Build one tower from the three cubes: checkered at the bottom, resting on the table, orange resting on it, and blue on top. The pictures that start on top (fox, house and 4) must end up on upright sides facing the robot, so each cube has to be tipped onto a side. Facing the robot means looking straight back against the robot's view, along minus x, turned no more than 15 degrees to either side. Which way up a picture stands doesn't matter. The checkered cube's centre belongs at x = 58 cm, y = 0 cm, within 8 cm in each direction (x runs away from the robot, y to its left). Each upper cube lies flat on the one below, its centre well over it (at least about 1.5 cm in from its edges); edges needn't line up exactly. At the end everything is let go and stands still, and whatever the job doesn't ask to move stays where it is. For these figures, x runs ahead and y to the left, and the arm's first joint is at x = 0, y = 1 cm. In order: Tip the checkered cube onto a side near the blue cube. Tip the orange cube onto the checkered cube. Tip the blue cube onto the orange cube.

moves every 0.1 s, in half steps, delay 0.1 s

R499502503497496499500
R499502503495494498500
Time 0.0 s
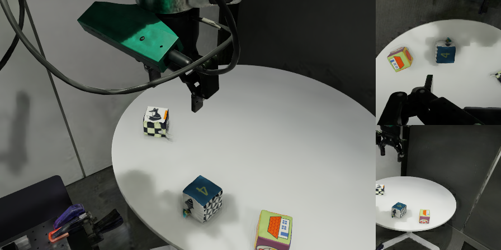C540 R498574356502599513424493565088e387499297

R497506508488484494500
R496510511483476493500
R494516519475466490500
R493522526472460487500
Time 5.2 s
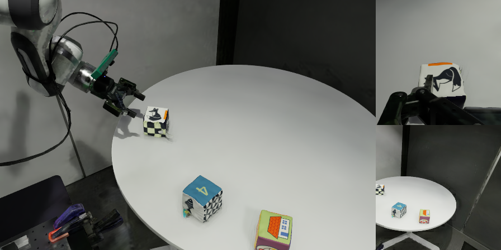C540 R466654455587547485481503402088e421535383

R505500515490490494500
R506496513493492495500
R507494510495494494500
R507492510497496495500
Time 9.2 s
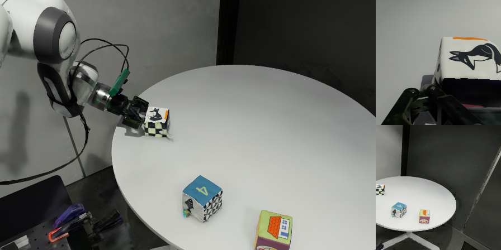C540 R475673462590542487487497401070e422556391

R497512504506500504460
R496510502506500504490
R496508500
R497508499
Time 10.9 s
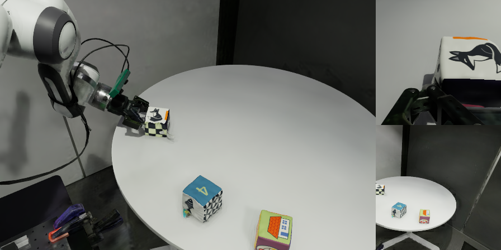C540 R475674463589543488486500401070e422555391

R502448490513514505490
R505438482519522506490
R510438471527530509490
R514442464532536511490
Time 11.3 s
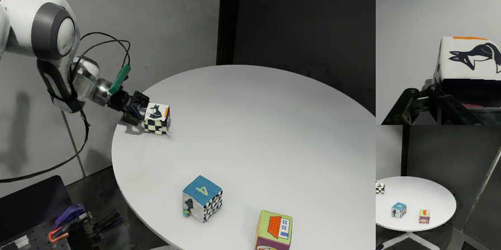C540 R476670464588546486479510403070e422553390

R517448456535540512490
R518452449536542514490
R521456443536542514490
R524458439536540514490
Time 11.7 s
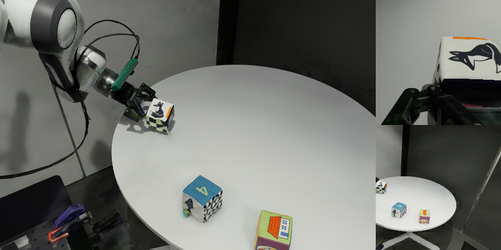C540 R480665462582554480461528412070e426547387

R526458434535540512490
R528460429535540512490
R529460426535540512490
R530462423536540514490
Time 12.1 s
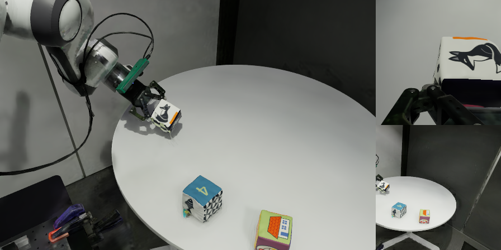C540 R486663456575562477443542429070e431541382

R532464420536540514490
R533464417536540514490
R536466414535542512490
R535466412535540512490
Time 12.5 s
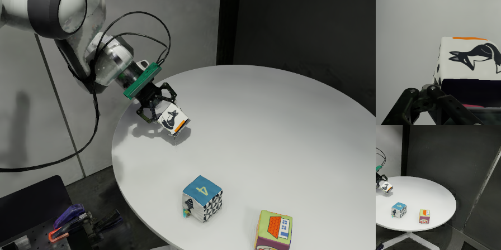C540 R493662449566572477428550452070e436534376

R537470411536540509490
R537472411536540509490
R537474411534540510490
R538474413535540512490
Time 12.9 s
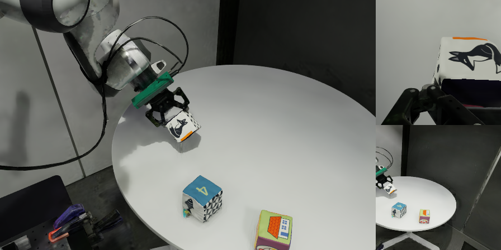C540 R501661440558579481419554478070e441528369

R539476415535540512490
R537478415534540510490
R535480416534540510490
R532484420534540510490
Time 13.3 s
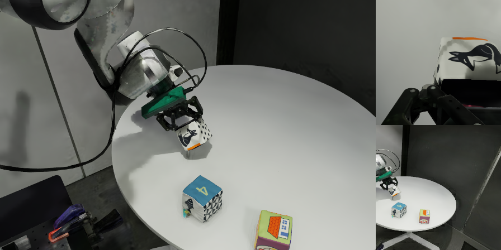C540 R509662431550586487414551505070e446524361

R531486423534540510490
R530488425534540510490
R529490431534540510490
R528492433536540509490
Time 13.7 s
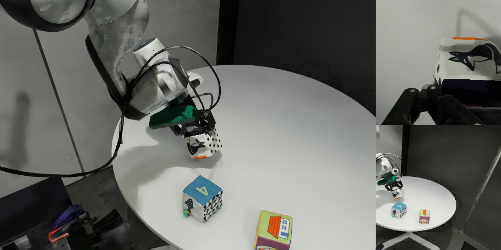C540 R516663423543590496415542533070e449522356

R524496439536538509490
R523498442533538508490
R521500447532538507490
R519504453532536507490
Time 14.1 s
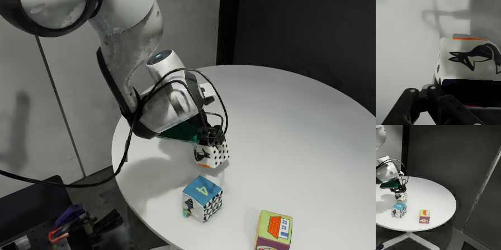C540 R521664416538592507423528557070e453523352

R515512462533536508490
R513520467533536508490
R512526474530534508490
R510528484525528506490
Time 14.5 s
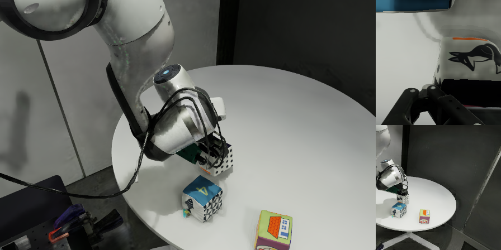C540 R523667411535592519434510575070e454524352

R513524498516522501490
R517522507510514497490
R519520511507510497490
R528516507508508494490e557516443
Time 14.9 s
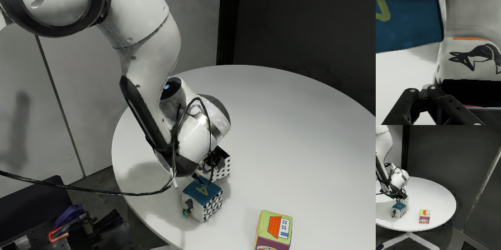C540 R520671410533592522441502581070e456528355

R538508501507508492490
R538508501505506491490
R532508507502504490490
R526504512500502491490
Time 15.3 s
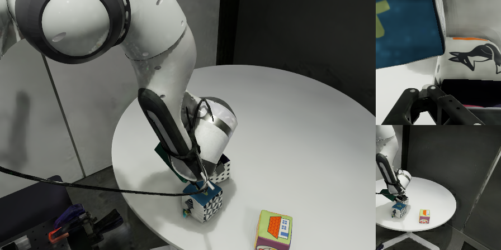C540 R522673408533591524444498583070e461530350

R524500513499502489490
R525496510497500490490
R524496508497500490490
R523496507497500490490
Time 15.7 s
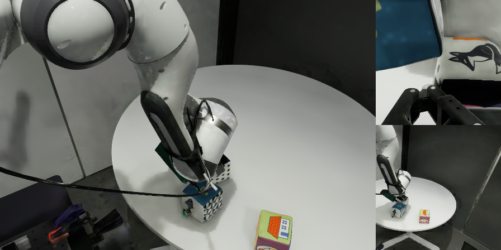C540 R522674409533591525444498583070e462531350

R522496505497500490490
R520496504498500492490
R514496502
R508498498
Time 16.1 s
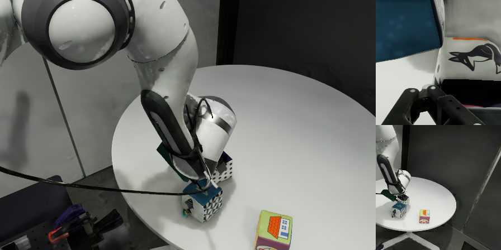C540 R524673410536590524444500583070e462531350

R505498497
hold
hold
hold
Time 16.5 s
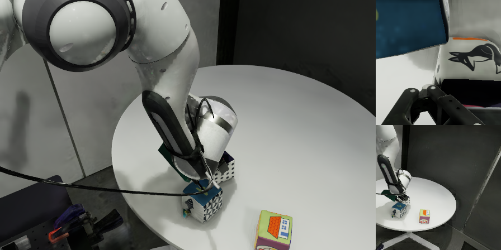C540 R525673410537590524445501583070e463531349

hold
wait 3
R497500499500500500519
R497500499500500500519
R499500498500500500519
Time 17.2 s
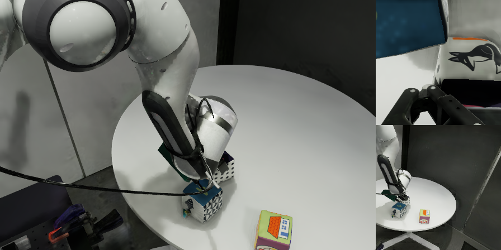C540 R525673410537590524444501583076e463531349

R499500498500500500512
hold
hold
hold
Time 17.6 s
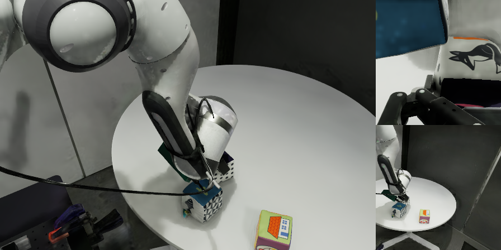C540 R525673410537590524444501583089e462531349

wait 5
R499492498
R496482497
R494460496
R490440494
R486418489499504503500
R480404485497506504500
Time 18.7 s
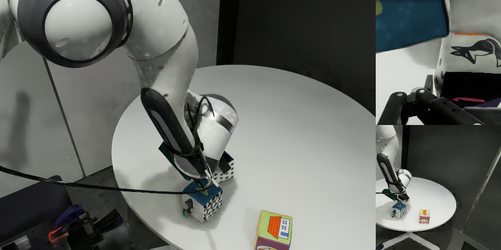C540 R526670410537590524446500584089e459528350

R480410487496510502500
R478428486494510505500e461424437
R476438474492516511500e482426404
R485450450485528516500e491434398
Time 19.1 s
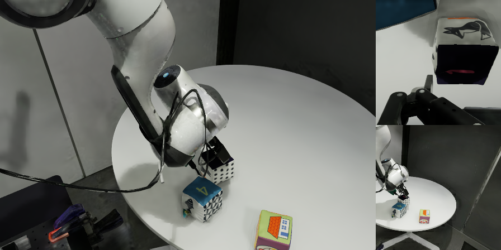C540 R525660412538590521452500588089e452521351

R489450436483536519500
R491452435483538519500
R488458444485540519500
R490466452491540522500
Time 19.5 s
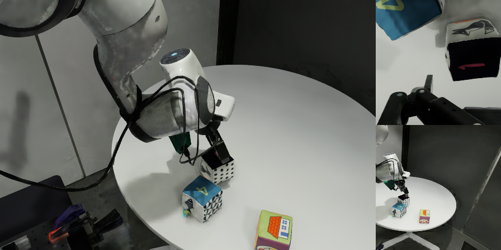C540 R526655405532594506472503596089e452516341

R492472455498540523500
R498476454508538525500
R506478453516536523500
R509480449523536524500
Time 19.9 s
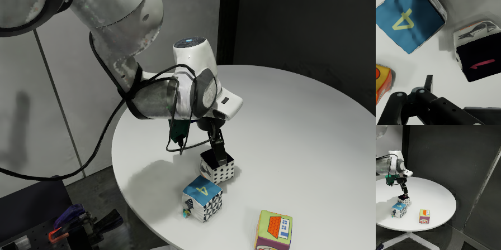C540 R526652400522598502493499600089e452513336

R510482446526536525500
R509482445527536524500
R511482444527534524500
R511482444529534524500
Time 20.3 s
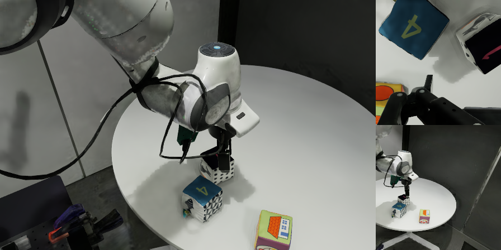C540 R529651392511599513515486598089e454513327

R511484444529534524500
R511488441529536524500
R514490442529536524500
R517494443529536524500
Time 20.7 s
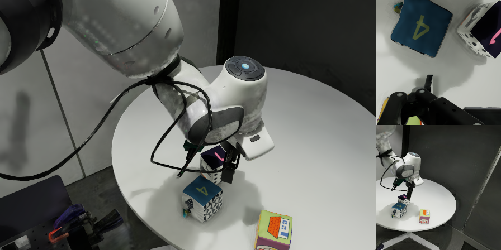C540 R532648383503597525536475590089e455513317

R519496444532536525500
R522498445532536525500
R525498446534536524500e512514443
R528498448534536524500e513518445
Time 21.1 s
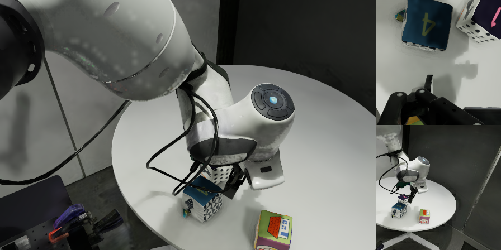C540 R535648374498592538557469576089e456514308

R532496451535536521500
R535496454535536521500
R537496453536538523500
R537498453536538523500
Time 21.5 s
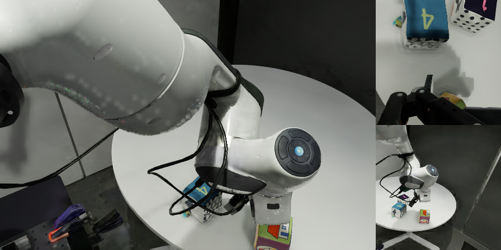C540 R538648365496586552574468559089e457516299

R538500455537538522500
R537500458536538520500
R538502459536540520500
R537504462536540520500
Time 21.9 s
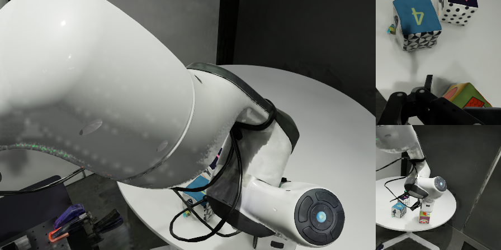C540 R541648356498576564588470538089e458520290

R536504465536540520500
R535506467535542521500
R533508468536542523500
R533510471536542523500
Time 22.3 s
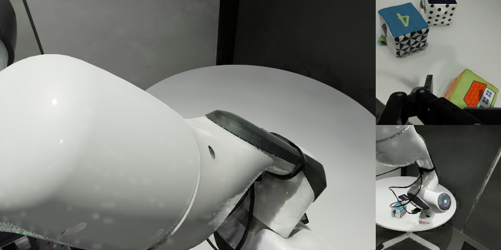C540 R544649350504566575596476516089e459525282

R531512476534542524500
R528508484526534516500e508532471
R523510489526532516500e509528478
R522508491523530515500
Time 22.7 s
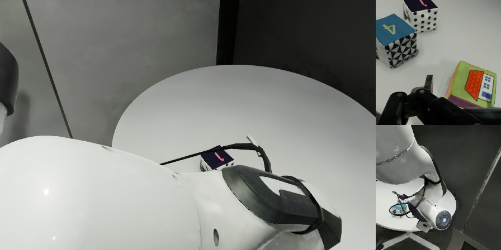C540 R546651347511556582599485497089e459530276

R521512488520528515500
R519516484521530516500
R518518482522532518500
R515516486518526514500
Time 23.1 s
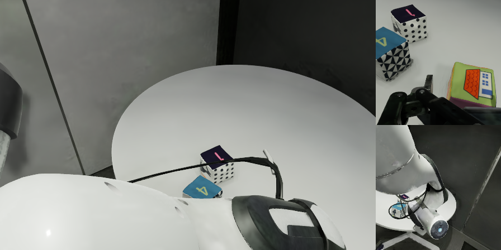C540 R548652347518549585598493484089e460533273

R514514487514520511500
R515510490513518509500
R514506493510514506500
R514504493507512505500
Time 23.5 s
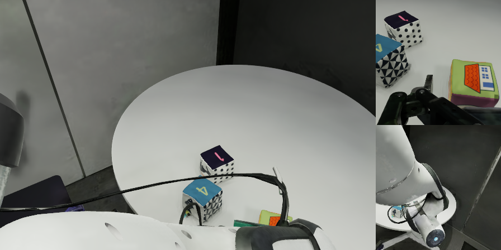C540 R548654346521545587597498477089e460535270

R513502494505510502500
R513500494504508503500
R513500494504508503500
R512502492504508503500
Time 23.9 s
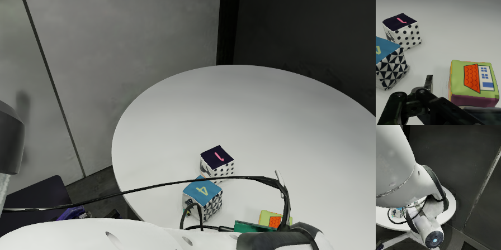C540 R548654346522545587597499476089e460536270

R510504493503506501500
R505506493
R502506495
R501506497
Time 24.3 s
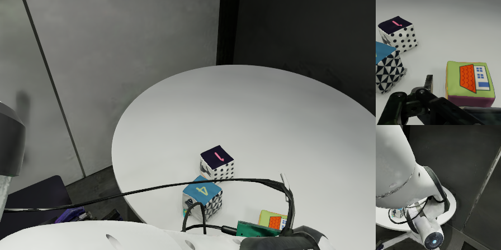C540 R550654345524544587596501473089e460536269

hold
hold
hold
hold
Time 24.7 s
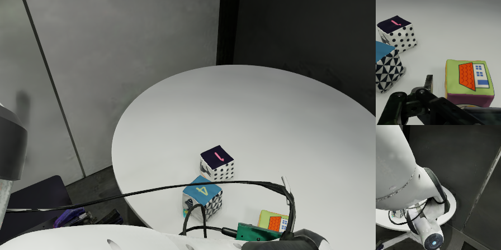C540 R550654345524543587596501473089e460537269

R503506510
R507512519
R513520531
R520530541
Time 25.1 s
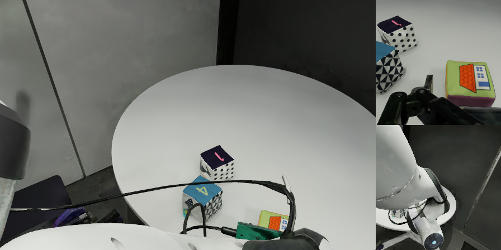C540 R550655347524543587596500474089e461538270

R528538535
R533542526
R536544514
R536544505496504500500
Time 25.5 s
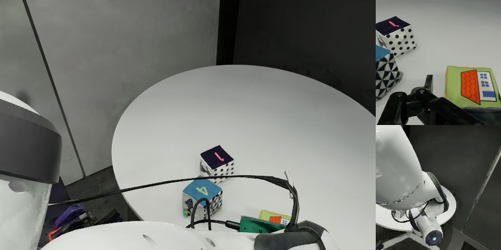C540 R553659352523542588597500475089e465542271

R533546500496504500500
R529548499
R520554499
R512554501494500501500
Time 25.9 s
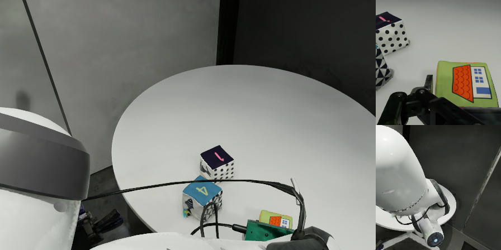C540 R556664353524541588596501473089e468547272

R504552500494500501500
R502546499494500501500
R502540499493500499500
R501536497493500499500
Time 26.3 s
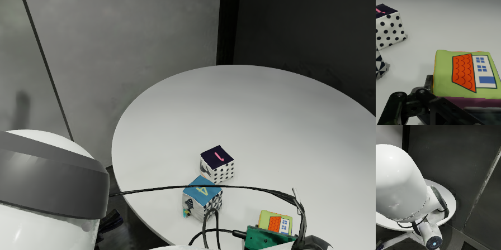C540 R557669353524541588596501473089e470552272

R501532497493500499500
R499530498494498501500
R499528498494498501500e509510509
R497526499494498501500
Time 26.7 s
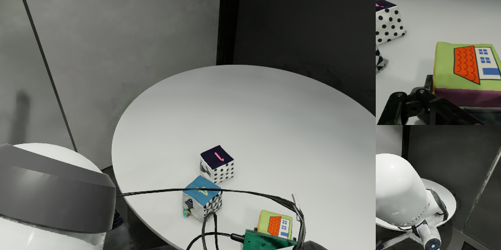C540 R556672353525541588596501473089e471554272

R498520501494498501460
R501512502496500500460
R503508501496500500460
R502506499496500500460
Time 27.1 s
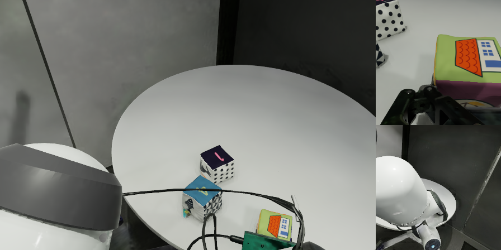C540 R556674353524542587596500473071e472554273

R500508500496500500460
R500508500496500500460
R500508500496500500460
R500506500
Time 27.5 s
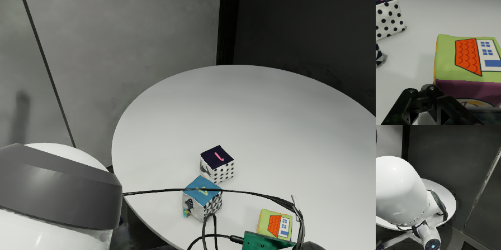C540 R556674353524543587596500473071e472554273

R500506500
R500504500
hold
hold
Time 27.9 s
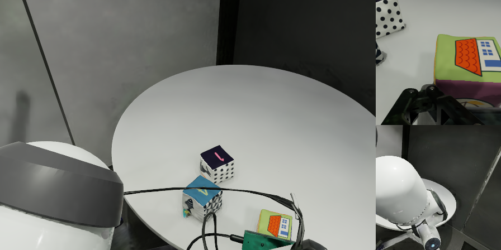C540 R556674353524544587596500473071e472554273

hold
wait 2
R497494499
R497486499
R496468500499496498490
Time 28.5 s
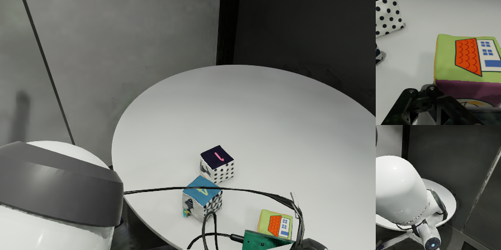C540 R557674353524544586596499473071e472554273

R496450500496494497490
R492432502493486490490
R488414503488478484490
R479410508482470477490
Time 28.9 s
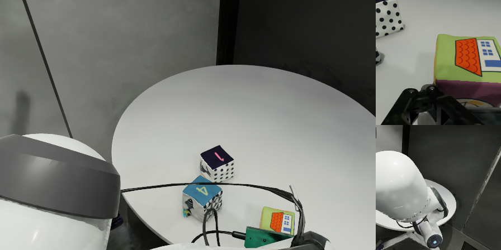C540 R559670354523545586597494477071e471551274

R470410512479464475490
R460416517475460472490
R456422524475458472490
R450430529475458472490
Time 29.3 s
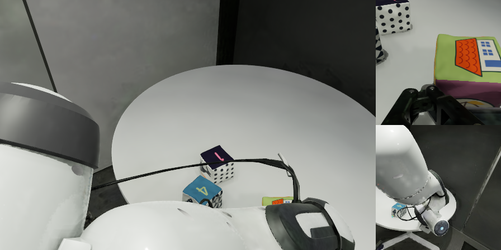C540 R558659356516552584597477496071e469542278

R449434532474458470490
R446440535474458470490
R446446535474458470490
R445452538472460469490
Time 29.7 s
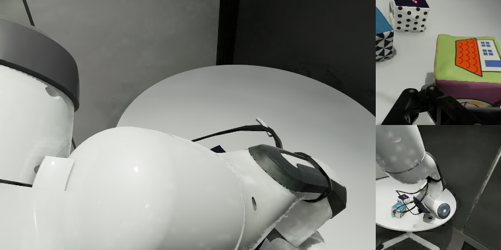C540 R555652363509559580591462518071e467533284

R443456539472460469490e465420566
R442460541472460469490e462422569
R440462542469460468490
R441466540469460468490
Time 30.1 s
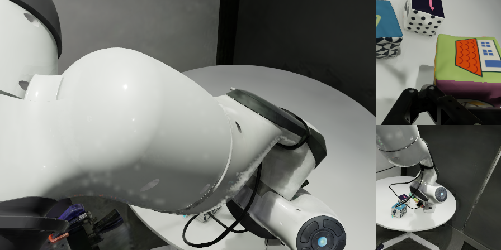C540 R550646372505567574577450540071e465526292

R441468540469460468490
R440472540469460468490
R440476540472460469490
R440480542472460469490
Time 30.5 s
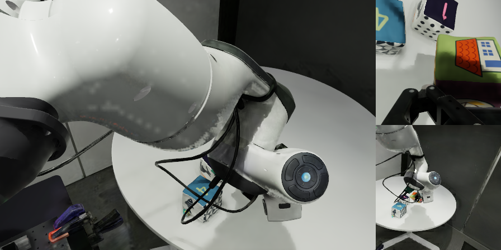C540 R545643382504576565558445561071e462520301

R441484540472460469490
R443488539471460467490
R445490538471460467490
R446492535469462468490
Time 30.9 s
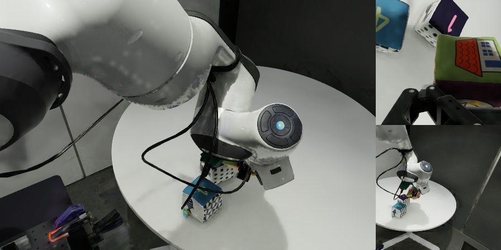C540 R540641392506582556534445577071e459516309

R449496532469462468490
R453500527469462468490
R456502524469462468490
R458504518469464468490
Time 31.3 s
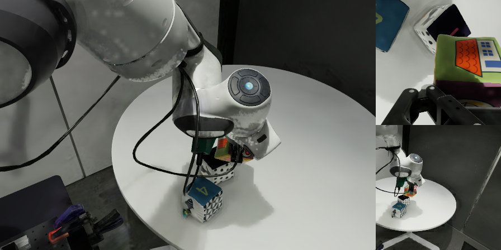C540 R534642401510588547508452587071e457514318

R460506515469464468490
R461506512470466470490
R465508510472466469490
R470510506472468469490
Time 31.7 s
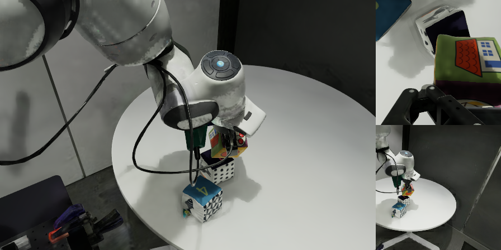C540 R530644408518591538481465592071e454513328

R471512501472468469490
R476514496472468469490
R477514493472468469490
R480518487473472473490
